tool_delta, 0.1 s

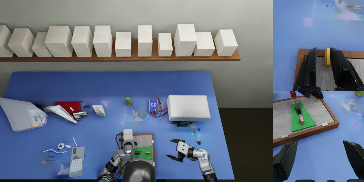R 177 1001 170, -81 50 29, 34 1 94, 75. L -57 1057 260, -4 66 75, 100 2 4, 20. Camera 1095, -1 89 46, 100 1 0

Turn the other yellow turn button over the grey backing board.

R500500500500500500501 L500507497496501501501
